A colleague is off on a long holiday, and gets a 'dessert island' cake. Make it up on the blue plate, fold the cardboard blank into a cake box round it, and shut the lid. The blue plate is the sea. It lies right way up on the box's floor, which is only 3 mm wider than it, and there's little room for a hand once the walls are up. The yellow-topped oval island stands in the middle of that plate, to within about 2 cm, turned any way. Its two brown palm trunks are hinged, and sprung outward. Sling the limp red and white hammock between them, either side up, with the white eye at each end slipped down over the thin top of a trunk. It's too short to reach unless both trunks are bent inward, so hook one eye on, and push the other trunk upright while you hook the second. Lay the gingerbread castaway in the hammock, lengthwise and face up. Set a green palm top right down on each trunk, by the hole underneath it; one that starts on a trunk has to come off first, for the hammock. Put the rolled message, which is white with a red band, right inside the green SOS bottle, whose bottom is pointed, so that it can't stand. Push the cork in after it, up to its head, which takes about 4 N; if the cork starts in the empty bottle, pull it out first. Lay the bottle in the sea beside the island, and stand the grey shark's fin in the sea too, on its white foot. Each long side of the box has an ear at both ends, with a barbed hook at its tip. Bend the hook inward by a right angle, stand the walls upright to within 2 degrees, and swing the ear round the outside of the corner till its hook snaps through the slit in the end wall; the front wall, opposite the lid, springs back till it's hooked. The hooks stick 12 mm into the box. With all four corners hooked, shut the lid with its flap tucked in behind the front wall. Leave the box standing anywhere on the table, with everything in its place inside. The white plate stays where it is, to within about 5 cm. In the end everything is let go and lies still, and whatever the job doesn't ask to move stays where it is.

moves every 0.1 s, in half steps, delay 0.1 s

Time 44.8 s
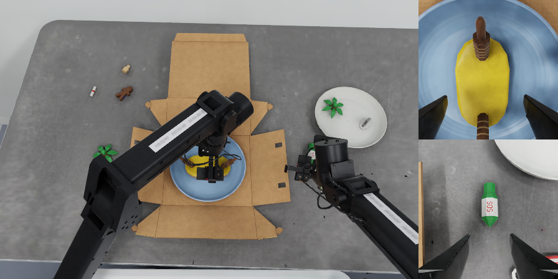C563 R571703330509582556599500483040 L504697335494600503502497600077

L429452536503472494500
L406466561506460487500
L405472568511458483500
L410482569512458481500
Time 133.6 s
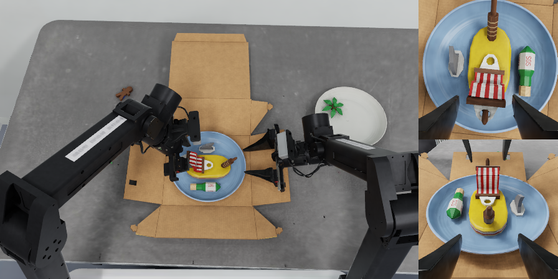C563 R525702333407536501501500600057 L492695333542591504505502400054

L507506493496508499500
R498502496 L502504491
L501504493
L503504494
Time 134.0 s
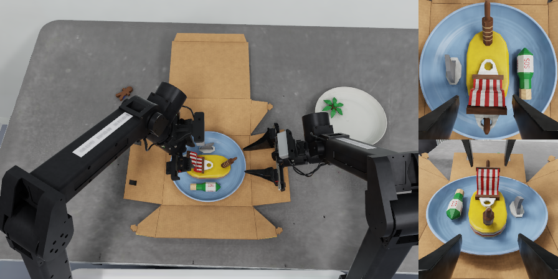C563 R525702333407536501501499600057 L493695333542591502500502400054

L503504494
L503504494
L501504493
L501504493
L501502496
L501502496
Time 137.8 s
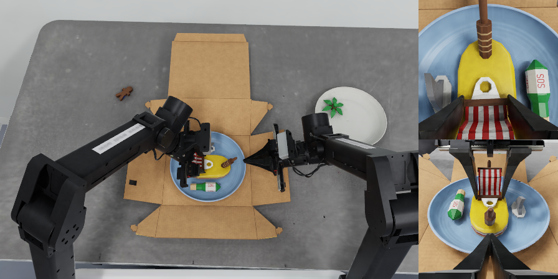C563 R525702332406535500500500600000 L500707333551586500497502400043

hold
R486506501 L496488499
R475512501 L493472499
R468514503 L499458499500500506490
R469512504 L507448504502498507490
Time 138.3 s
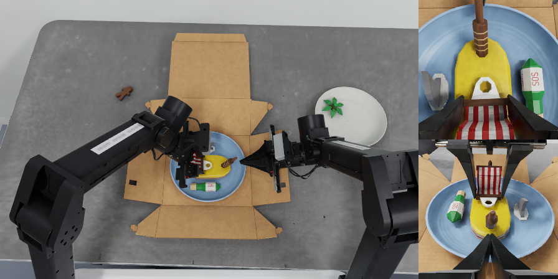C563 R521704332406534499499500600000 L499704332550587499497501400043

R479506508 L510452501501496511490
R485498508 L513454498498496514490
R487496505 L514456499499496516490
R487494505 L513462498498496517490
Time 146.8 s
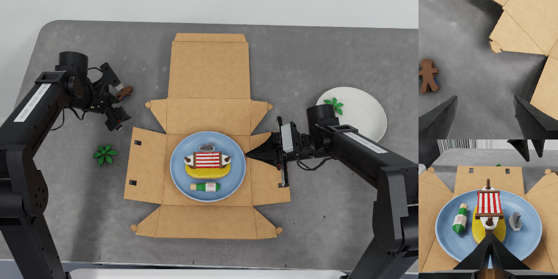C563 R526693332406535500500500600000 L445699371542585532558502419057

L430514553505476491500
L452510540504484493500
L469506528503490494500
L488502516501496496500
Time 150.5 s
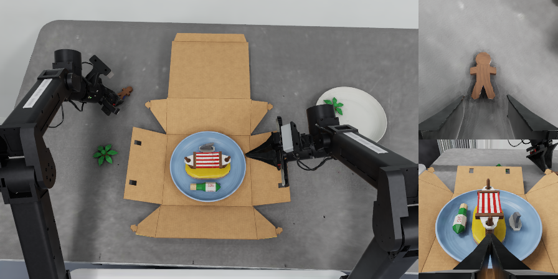C563 R526693332406535500500500600000 L438712388541582540570500429041

L502506507
L500502506
L500502506
L500502506
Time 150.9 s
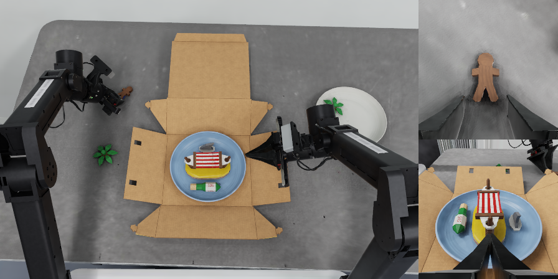C563 R526693332406535500500500600000 L438713388540582540571500429041

L502502504
L502504504
L500504503
L500504503
L500504503
L500504503
L500504503
L500504503
L501504501
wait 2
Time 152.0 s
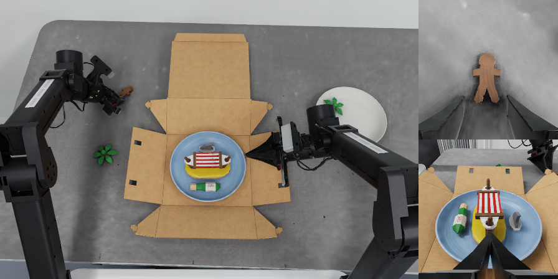C563 R526693332406535500500500600000 L437713389540582540571500429041

hold
L499500501501498501460
L499500501501498501460
L500500500500498500474
L499500499500500500476
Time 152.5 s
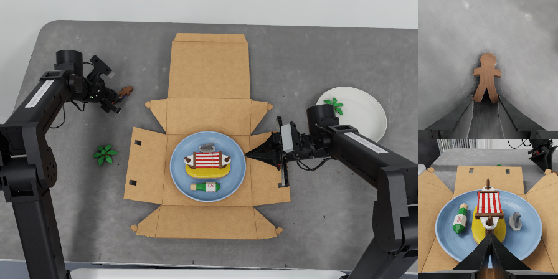C563 R526693332406535500500500600000 L437713389540582541572501430025

L499500499500500500476
L500500497500500500476
hold
hold
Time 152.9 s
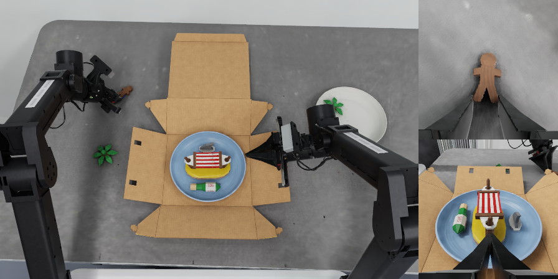C563 R526693332406535500500500600000 L437713389540582542572501430025

hold
hold
R500500500500500500540 L501478496
R500500500500500500540 L501456496
R500500500500500500533 L521436486488492492490
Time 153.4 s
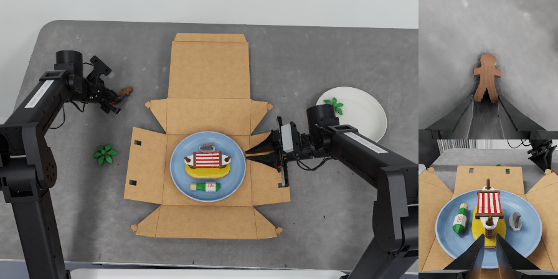C563 R526693332406535500500500600031 L437711388540582540572499430025

R500500500500500500513 L540426474477482484490
L564426453461472475490
L577426440452466470490
L581424435447464466490
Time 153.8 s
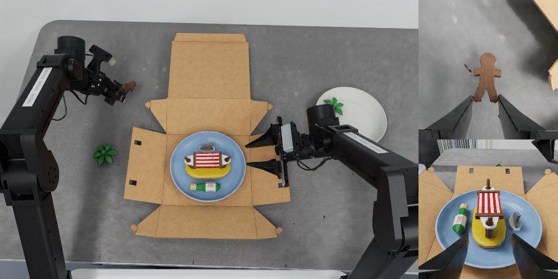C563 R526693332406535500500500600044 L447697382544585530580478444025

L579424437446462464490
R495478506512504505500 L579426437446462464490
R489456512523506507500 L578424436447462466490
R481418523543512512500 L578422436446462467490
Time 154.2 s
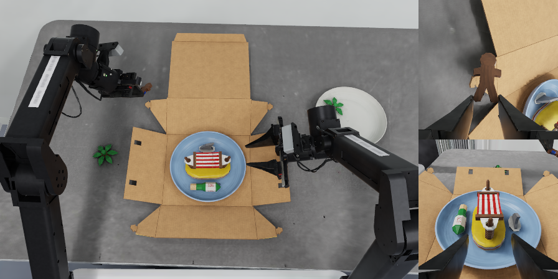C563 R525691332406534503502496600044 L460686372555582516582450472025

R476398529555516517500 L581418438447462466490
R475382539563518517500 L581420438447462466490
R475378542565520518500 L579418440447462466490
R478388536557520517500 L578422441446462467490
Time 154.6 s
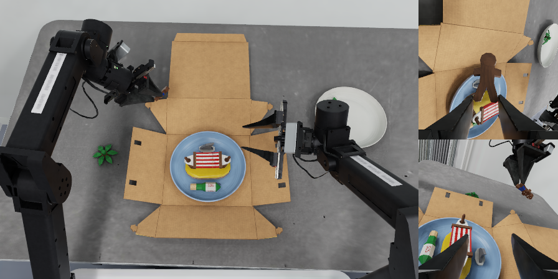C563 R520669338404517523514457589044 L477669360571571504569430516025

R482400532553518516500 L577422443446462467490
R488426525537516512500 L577422446448462468490
R492448517526512510500 L578420447449462467490
R496472510512508505500 L572426454453466468490
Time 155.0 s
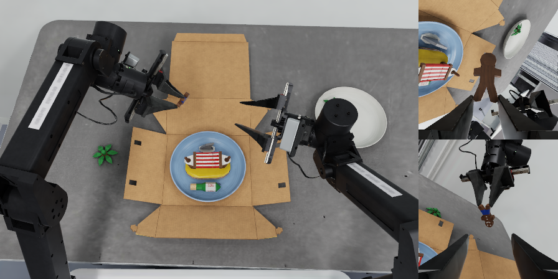C563 R518655341405503532523438575044 L490658349581559501550430551025

R499488507504506501500 L565430462458468472490
R500496506 L547448475469476480490
R500498506 L530460484479482484490
R500496506 L513478495490490491490
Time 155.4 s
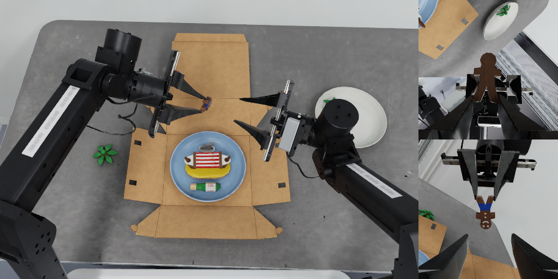C563 R517653342406501533525436573044 L502647341589545503528440575025

R500496506 L504488501496496496490
R500496506 L501492501
R500496506 L501492501
R500498506 L501492501
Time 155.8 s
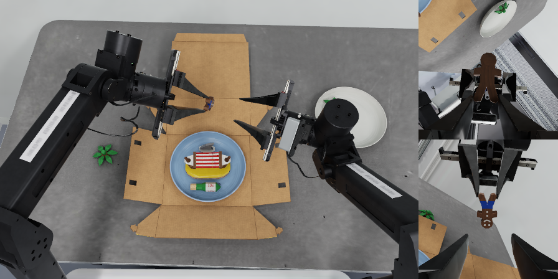C563 R517653342406501533525436573044 L503646341590544503526442577025

R500498506 L501494501
R500498506 L500494500
R500498506 L500494500
R500498506 L501494501
R499498504 L500494500
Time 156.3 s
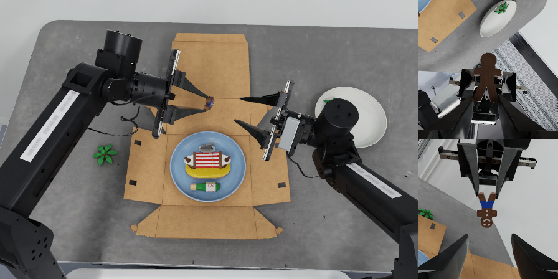C563 R517653342406501534526436572044 L503646341590544504526442577025

L499494501
L500494503
L501494501
L500494500
L500494500
L500492500
L500494500
L500494500
L500492500
L500492500
L501494501
L501494501
L500492500
L500492500
L501494501
R482500502499498501500 L501492501
R462500506 L500492500
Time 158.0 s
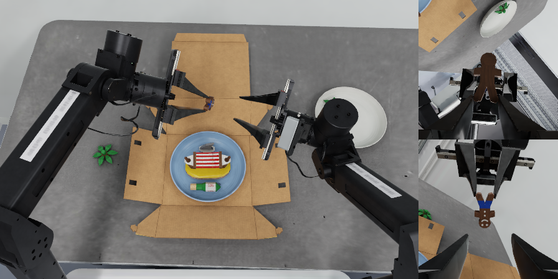C563 R516653343406500535526436572044 L503646341590544503526442577025

R452500508499496501500 L500494500
R454500509499496501500 L500494500
R465500509 L501492501
R473500508 L500494500
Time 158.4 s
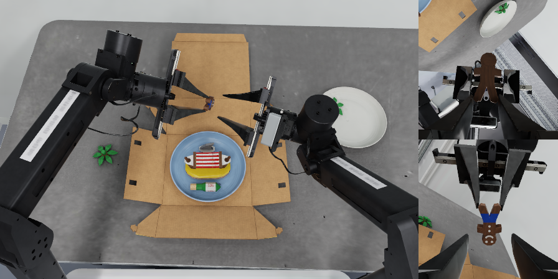C563 R507653344405500531524437573044 L503646341590544503526442577025

R479500508 L500494500
R481500509 L501494501
R487500505 L500492500
R496502502 L500492500
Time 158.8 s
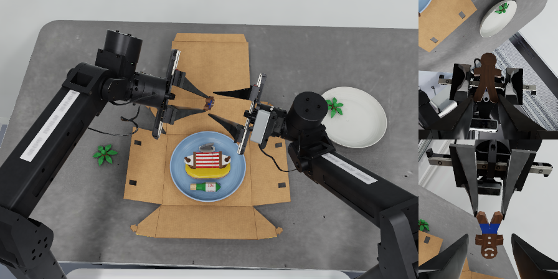C563 R503652345405500532525436573044 L503646341590544503526442577025

R500504500 L500494500
R501504501 L501494501
R501504501 L501494501
L500492500
L500492500
L500494500
L500494500
L501494501
L501494501
L500492500
L500494500
L500494500
L501494501
L501494501
L500494500
L500492500
L500494500
L500494500
L501494501
L501494501
L500494500
L500492500
L501494501
R500500500500500500460 L500494500
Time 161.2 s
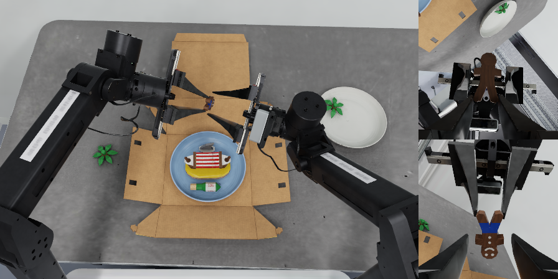C563 R503653346405500532525437573044 L503646341590544503526442577025

R500500500499500501460 L500494500
R500500500499500501471 L501494501
R500498500500500500472 L500494500
R500498500500500500472 L500492500
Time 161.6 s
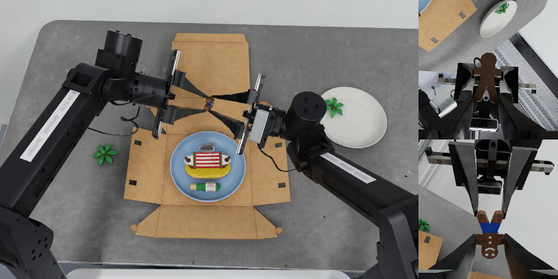C563 R503653345405500532525437574028 L503646341590544503526442577025

R500500500500500500472 L501492501
L501492501
L500492500
L500492500
L500494500
L500494500
L501492501
L501492501
L500494500
L500492500
L500492500
L500494500
L501492501
L500492500
L500492500
L501492501
L500494500
L500492500
L501492501
L501492501
L500492500
L500494500
L500492500
L501492501
L500494500
L500494500
L501492501504502498518
L501492501504502498518
L500494500504502498515
L500494500
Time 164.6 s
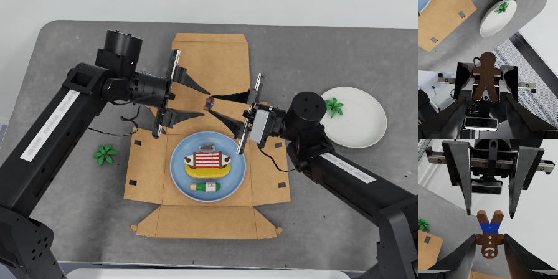C563 R503653345405500532525437574028 L503646341590544503526442577041

L501494501
L500494500
L500494500
L500494500
L500494500
L500494500
L501494501
L501496501
L499496501
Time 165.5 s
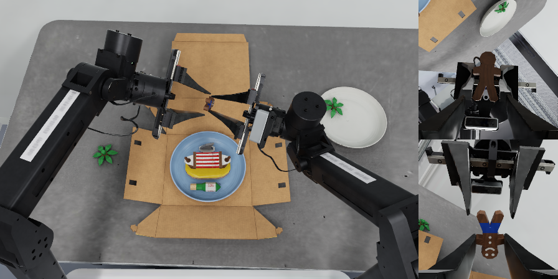C563 R503653345405500532525437574028 L503646341590544503526441577041

L499496501
L500496500
L501496501
L501496501
L499496501
L499496501
L501496501
L500496500
L499496501
L499496501
L501496501
L501496501
L499496501
L499496501
L500496500
L501496501
L500496503
L499496501
L500496500
L477486501
L456476501
R511506494495502493490 L428484499498492509500
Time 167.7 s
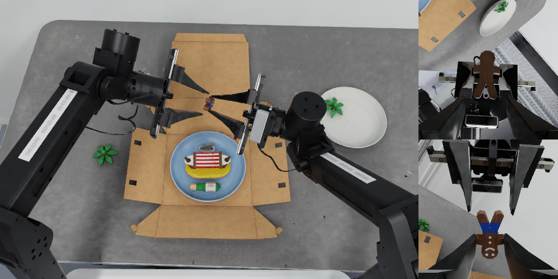C563 R503653345405500532525437574028 L500645342590544503526441576041

R521514489491504486490 L415500495492488520500
R513534485482508467490 L411540500488476540500
R501554484472510450490 L414576502483468555500
R496566483465512441490 L414594505479464562500
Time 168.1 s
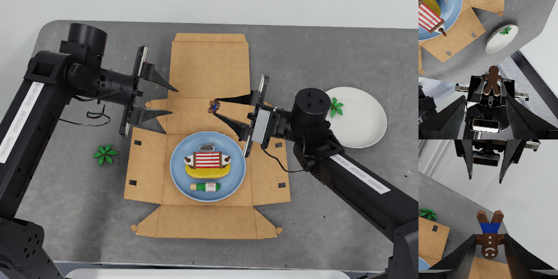C563 R506656344409519537519440578028 L483649343578562512526452584041

R496572480463510439490 L414594505477462560500
R499572477465510438490 L414594505477460560500
R502570477465512438490 L412592504477458560500
R503568476465512438490 L410592504477458563500
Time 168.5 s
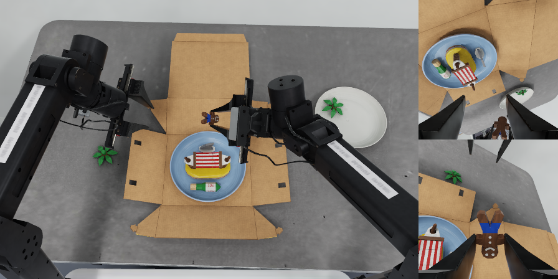C563 R504667341427559534504454589028 L468666343546587516519473594041

R505564474465512438490 L407594504477458563500
R505562474463512439490 L408592503477458563500
R504562471463512439490 L408590503477458563500
R507560471463514439490 L412582501477460560500
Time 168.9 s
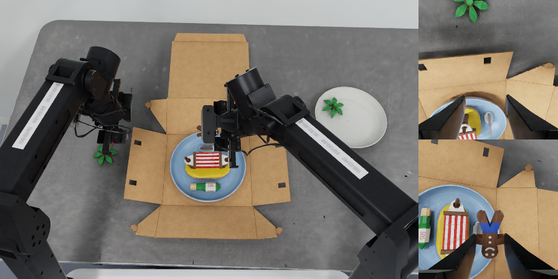C563 R503677339458587524497473596028 L452684345506599509502490600041

R509558470463514439490 L416576497478464556500
R510550471466512448490 L435552497485472543500
R511544470470510453490 L453532498492480533500
R510528477479508467490 L473510497497488519500
